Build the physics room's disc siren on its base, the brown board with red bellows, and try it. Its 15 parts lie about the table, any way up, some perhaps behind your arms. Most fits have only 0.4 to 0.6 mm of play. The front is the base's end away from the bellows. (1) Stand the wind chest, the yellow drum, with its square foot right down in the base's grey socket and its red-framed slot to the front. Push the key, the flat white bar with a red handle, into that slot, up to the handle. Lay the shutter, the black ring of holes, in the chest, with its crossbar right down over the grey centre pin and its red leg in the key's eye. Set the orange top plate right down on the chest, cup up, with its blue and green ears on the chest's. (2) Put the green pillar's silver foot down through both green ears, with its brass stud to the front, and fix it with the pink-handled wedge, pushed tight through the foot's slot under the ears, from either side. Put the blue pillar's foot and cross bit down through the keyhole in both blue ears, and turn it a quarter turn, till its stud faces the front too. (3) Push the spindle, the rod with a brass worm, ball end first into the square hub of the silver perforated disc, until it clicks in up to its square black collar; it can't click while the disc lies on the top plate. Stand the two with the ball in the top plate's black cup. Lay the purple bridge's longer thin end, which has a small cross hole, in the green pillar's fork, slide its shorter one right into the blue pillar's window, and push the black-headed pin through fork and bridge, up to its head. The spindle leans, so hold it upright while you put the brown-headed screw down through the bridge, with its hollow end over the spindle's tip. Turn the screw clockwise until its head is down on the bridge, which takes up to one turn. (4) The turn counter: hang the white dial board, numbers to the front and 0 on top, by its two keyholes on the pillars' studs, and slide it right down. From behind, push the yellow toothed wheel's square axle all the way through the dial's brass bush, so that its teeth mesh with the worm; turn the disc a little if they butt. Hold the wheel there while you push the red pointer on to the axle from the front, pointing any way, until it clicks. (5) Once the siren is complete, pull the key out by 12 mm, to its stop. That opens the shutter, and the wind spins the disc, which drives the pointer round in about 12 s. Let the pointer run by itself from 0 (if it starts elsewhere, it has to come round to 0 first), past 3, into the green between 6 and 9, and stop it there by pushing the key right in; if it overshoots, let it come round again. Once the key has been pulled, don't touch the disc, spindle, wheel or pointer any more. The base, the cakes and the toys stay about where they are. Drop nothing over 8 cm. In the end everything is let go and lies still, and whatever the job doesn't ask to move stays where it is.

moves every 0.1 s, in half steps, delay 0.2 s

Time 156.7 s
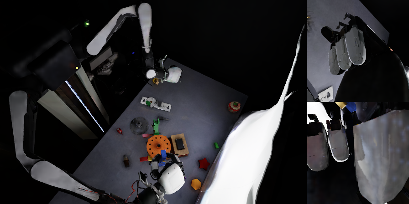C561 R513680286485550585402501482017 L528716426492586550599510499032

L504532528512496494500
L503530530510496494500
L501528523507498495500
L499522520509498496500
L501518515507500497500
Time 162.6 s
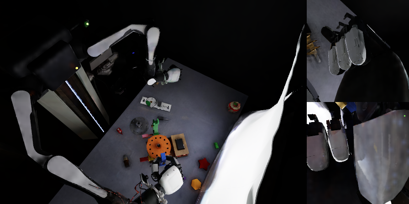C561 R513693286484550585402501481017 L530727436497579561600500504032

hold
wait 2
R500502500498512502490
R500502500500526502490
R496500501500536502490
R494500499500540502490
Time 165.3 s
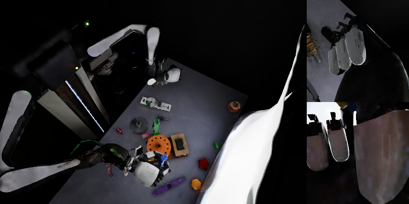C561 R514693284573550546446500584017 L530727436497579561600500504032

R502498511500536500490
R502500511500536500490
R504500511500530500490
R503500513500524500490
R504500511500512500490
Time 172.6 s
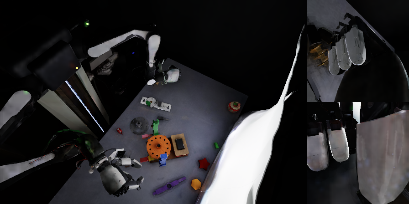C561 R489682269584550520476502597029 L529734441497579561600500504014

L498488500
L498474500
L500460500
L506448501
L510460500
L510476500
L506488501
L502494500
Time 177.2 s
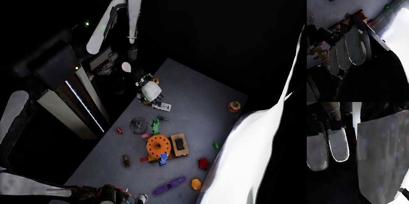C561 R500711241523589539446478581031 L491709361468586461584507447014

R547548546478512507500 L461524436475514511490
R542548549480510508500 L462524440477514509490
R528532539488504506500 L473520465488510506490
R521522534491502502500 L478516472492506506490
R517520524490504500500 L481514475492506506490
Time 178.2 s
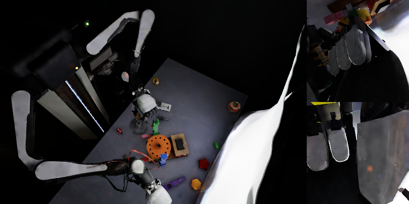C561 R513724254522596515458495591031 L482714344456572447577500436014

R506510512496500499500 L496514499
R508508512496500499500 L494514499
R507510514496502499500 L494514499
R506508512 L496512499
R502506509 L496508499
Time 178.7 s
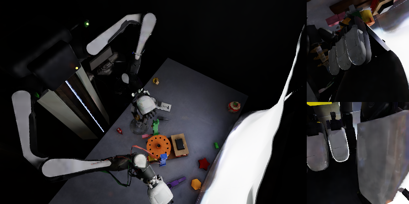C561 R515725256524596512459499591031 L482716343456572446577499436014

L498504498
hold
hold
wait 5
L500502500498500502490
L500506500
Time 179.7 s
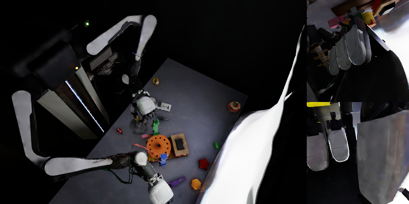C561 R515726257524597511459499591031 L482717343455572447576500435014

L502508502
L502506502
L500506500
L500506500
L498508500
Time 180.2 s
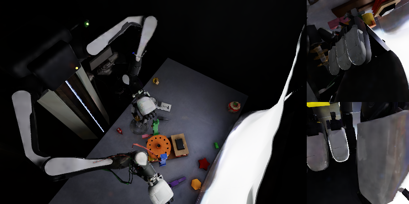C561 R515726257524597511459499591031 L482719343455571446576500435014

L498506500
L498506500
L500508500
L500508500
L500508500
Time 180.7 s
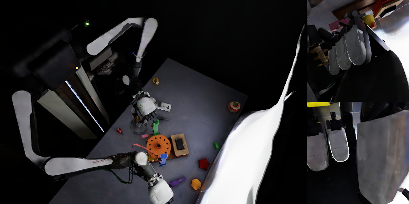C561 R515726257524597511459499591031 L482720343455571446576500435014

L498504500
hold
hold
hold
L500506500498500502490
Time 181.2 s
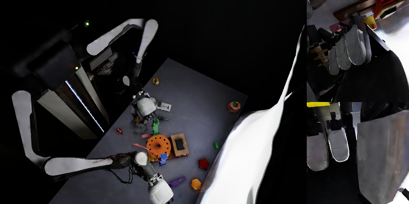C561 R515726257524597511459499591031 L482721343455571446576500436014

L500508500
L500514500
L500516500
L500516500
L498514502
L498514502
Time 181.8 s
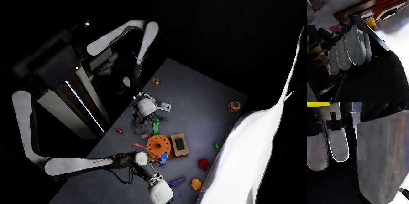C561 R515726257524597511459499591031 L482723342455570444577499436014

L498514502
L498512502
L497514503
L497516503
L497518505
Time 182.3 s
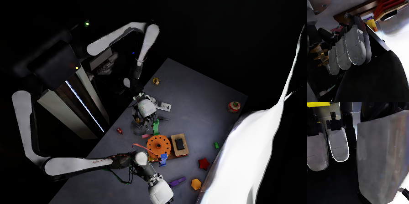C561 R515726257524597511459499591031 L482724342455569443577497436014

L496518507
L496518507506502501490
L496518509506502501490
L496518509508502502490
L495518511508502502490
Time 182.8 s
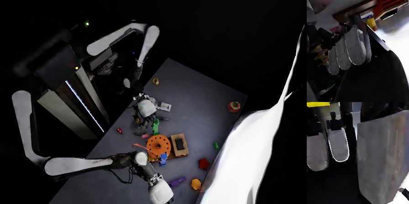C561 R515726257524597511459499591031 L483724341455568442577496436014

L495518511507502504490
L495518511507502504490
L495518511508502502490
L495516511508502502490
L495516511508502502490
L496514509508502502490
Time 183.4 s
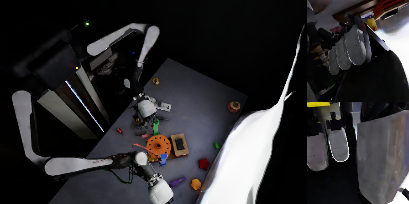C561 R515726257524597511459499591031 L483725341455568442576496436014

L496514509506500501490
L496512509
L496512509505500503490
L496512509505502503490
L496512509505502503490
L496512509506502501490
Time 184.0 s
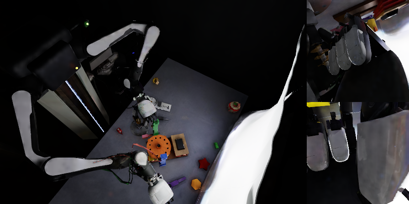C561 R515726257524597511459499591031 L483725341455568442576496436014

L496512509506500501490
L496512509506500501490
L496512509506500501490
L496512509505502503490
R492488488 L497492505503500503490
R485476476 L500472500500500500490
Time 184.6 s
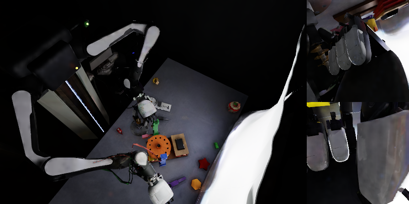C561 R515726257524597511459499591031 L483725341455568443576496435014

R471456454 L521444515502498498490
R465440439 L543418526
R468446443 L576428528504490493490
R473460455 L598456531513486489490
R479472468 L596474528516484493490
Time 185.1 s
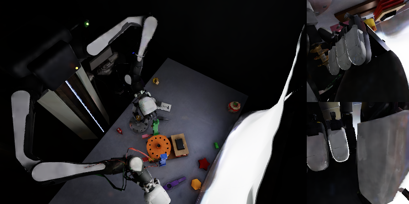C561 R509717248523597510459500591031 L485718346452571448576503435014

R489482485 L570480516508488494490
R497488493 L572474510505488497490
R500496498 L575472513505486503490
L585466515507484506490
L573470513504486499490
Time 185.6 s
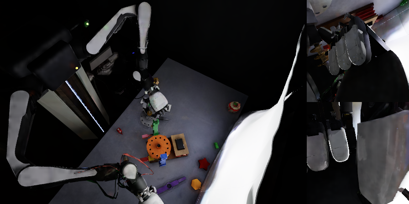C561 R507714244524597510460500592031 L500716352454576454580514442014

L569460495496490501490
L569454485493494505490
L577448479490496506490
L565458486489492502490
L559462475488498497490
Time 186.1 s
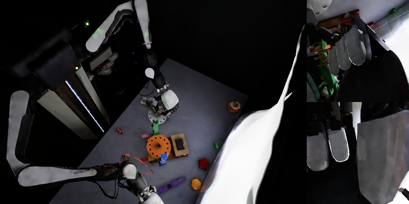C561 R507714244524597511460500591031 L516710352452575454582519446014

L558466460489506495490
L560462444485508494490
L547472457487504495490
L540478450489506493490
L543482440492512490490
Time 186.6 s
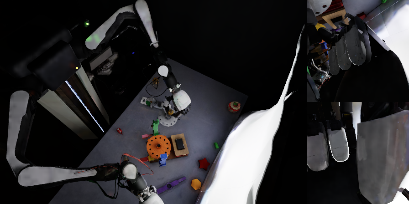C561 R507714244524597511460500591031 L527704345452573451580514442014

L548478425491514488490
L534482442492510492490
L525484438493512494490
L524484430494518492490
L532480415492522490490
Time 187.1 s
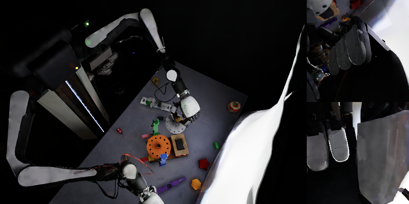C561 R507714244524597511460500591031 L535701333450575457571507430014

L519482435491514494490
L506478430491516502490
L501476424495526503490
L505478435496524499490
L494474439494526501490
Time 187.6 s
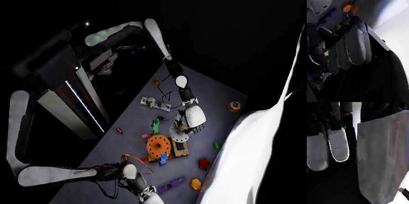C561 R507714244524597511460500591031 L538699319445576466556503417014

L482468443492534506490
L480454446488536508490
L475450449486536509490
L451462462486530509490
L435474469488524508490
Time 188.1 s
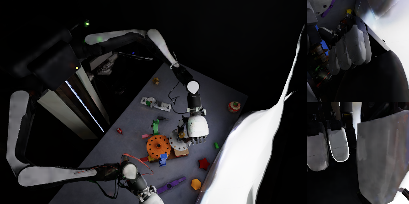C561 R507714244524597511460500591031 L534692310435573479530499405014

L447484482493514505490
L445500489497506503490
L448512494
L449514499
L461508499
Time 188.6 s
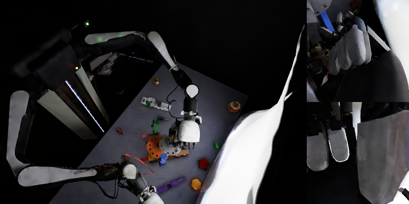C561 R507714244524597511460500591031 L521692306431570484519496402014

L473504500498494500490
L480504499498494500490
L484504500
L488502499
L492500500
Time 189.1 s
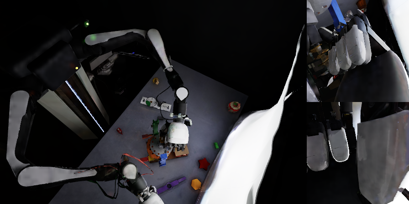C561 R507714244524597511460500591031 L512695306431570484519497402014

L498502500
L502504500
L504506499
L504506499
L505502497
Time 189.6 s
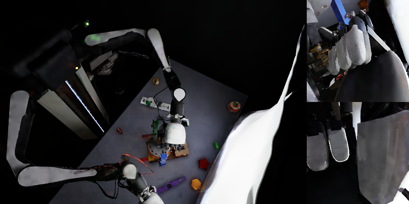C561 R507714244524597511460500591031 L511698306431571484519496402014

L505498497
L505494497
L503494497
L503494497
L505494497
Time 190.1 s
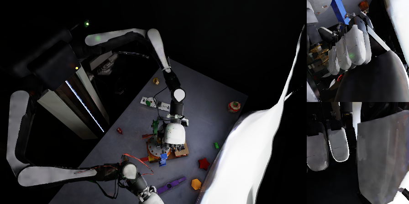C561 R507714244524597511460500591031 L511699306431570483520497402014

L505494497
L504494499
L500496498
hold
hold
hold
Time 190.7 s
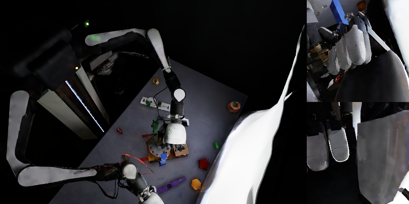C561 R507714244524597511460500591031 L511698306431570482521496402014

hold
L498500502
L496502501502500500490
L496502501
L496502501
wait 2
L502502502
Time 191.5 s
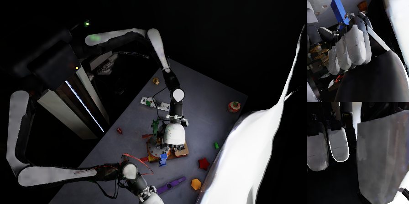C561 R507714244524597511460500591031 L510698306431570483521497402014

L503504503
L502508502
L500510500
L500510500
L500508500
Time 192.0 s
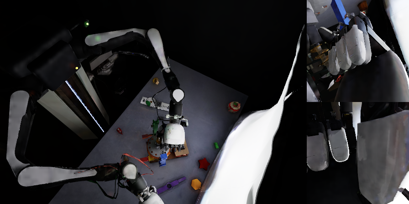C561 R507714244524597511460500591031 L510699306431570483521497402014

L498510500
L498514500
L498514500
L498514500
L498508500
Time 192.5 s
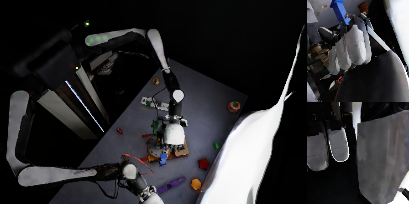C561 R507714244524597511460500591031 L510701306431570483521497402014

L498504500
hold
L498504500
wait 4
L498500500502500500525
L498500500502500500525
L500500500500502500519
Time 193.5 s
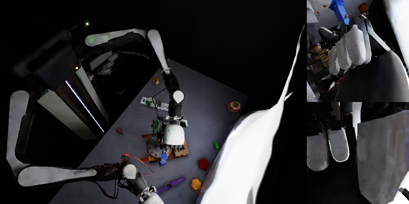C561 R507714244524597511460500591031 L510702306430570482522497402014

L502500500500500500512
L502500500500500500508
L504502501500500498506
L502500500500500500505
L502500500500498500505
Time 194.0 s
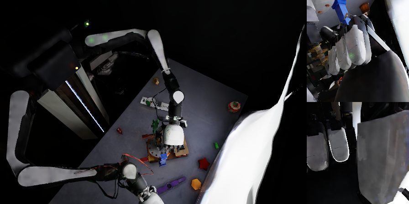C561 R507714244524597511460500591031 L509702306430569483521497402029

L502500500500500500505
R508512512 L514488503
R517524526 L527474508
R524536540 L547462519500496492500
R528544548500496502500 L558458532500496484500
R525540543 L557462536500496484500
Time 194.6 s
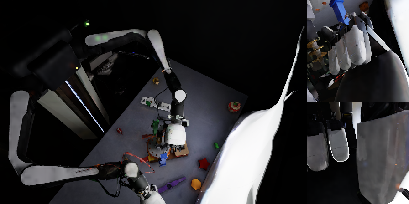C561 R510717248524596511460500592031 L514697308431571484520497402030

R519532533 L550464549501494480500
R515526526 L544466559503494476500
R514524522 L544464568504494474500
R508516512 L532476548502496484500
R506512510 L532478548504498484500
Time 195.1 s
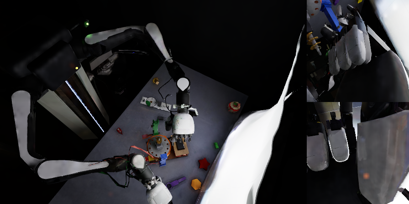C561 R514724255524597511458500591031 L524689318445582483523495403030

R505510507 L532478550506500483500
R505510507 L529476546504500481500
R503510507 L527480543504498484500
R503508507 L518488531502500490500
R502506502 L513492525502500492500
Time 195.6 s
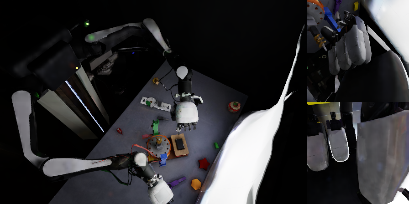C561 R515725257524597511458500591031 L530685327455588486523496403030

R500504500 L511494523503500495500
L511494523503502495500
L510496519
L509498516501500496500
L507496514501500496500
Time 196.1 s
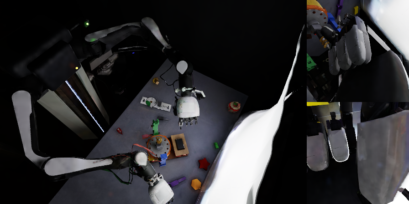C561 R515726257524597511458500591031 L532683331459591489521498402030

L509496516501500494500
L507496516
L504498511
L503498505
hold
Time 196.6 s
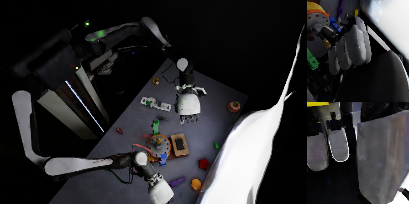C561 R515726257523597511458500591031 L534683334462592490521498402030

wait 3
R503518503
R507534506498500498500
R506542508
R508538510
R509526506
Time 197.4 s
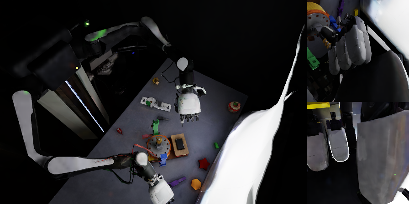C561 R516731257524596510459501591031 L534683334462592490521498402030

R507516504
R504508501
hold
R502500500500500500467
R500500502500500500467
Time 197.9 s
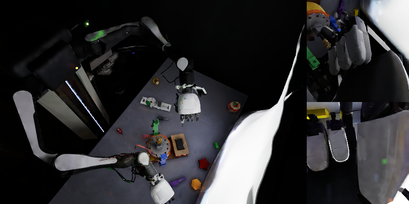C561 R517734258524596510459501591031 L534683334462592490521498402030

R500500502500500500479
R500500500500500500485
R500500500500500500485
R500500500500500500485
R500488500
R500474500
R502460500
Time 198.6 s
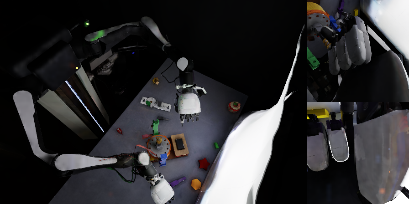C561 R517734258524597510459501591019 L534683334462592490521498402030

R503450497
R501466496
R501484496
hold
hold
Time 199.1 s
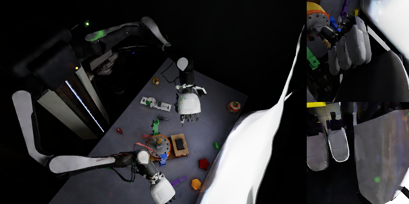C561 R517727258525596510459501591019 L534683334462592490521498402030

hold
R500480500498492502490 L492518508502504500500
R502462500498484502490 L486536515504510501500
R510438500497478497490 L476556525505514505500
R513426499497476497490 L470564530505516507500
R510430500496478499490 L472564533506514510500
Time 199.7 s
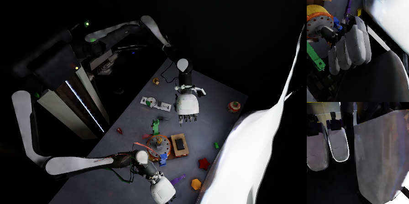C561 R517722259522597510450502587019 L532688336463593493514498401030

R513432505496478499490 L473564535506514510500
R516434510498476500490 L475566535505514507500
R522430513498474498490 L472570534505514507500
R517452506499484496490 L478546524505508507500
R518452510498484498490 L476548517503506507500
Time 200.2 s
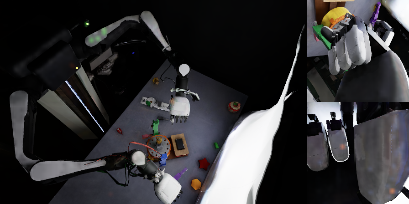C561 R521706260518598511433504574019 L527703344461592501499501400030

R523446518498480502490 L476558515500506502500
R533432526500476500490 L467574525501508504500
R528448521501484496490 L474550517503506505500
R525454524501484496490 L475542513503502507500
R524450530500480502490 L479542512498502502500
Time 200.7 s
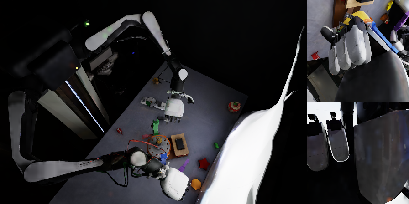C561 R526694265516598512422506562019 L522716349460592505493502400030

R532436538500476500490 L475552519500504502500
R532450530501484496490 L478536514
R524456536502484498490 L480526508
R519456543502478502490 L486524507500502502500
R526442549502476500490 L485528511
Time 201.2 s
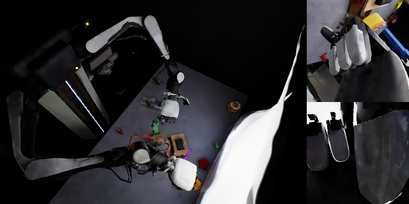C561 R530684272511599513412503548019 L519723352460592504491501400030

R523438559502472498490 L486520507
R513444567504470499490 L491510502
R505456557504476499490 L496504499
R491462555504474499490 L496502499
R478468561504468501490 L496502499
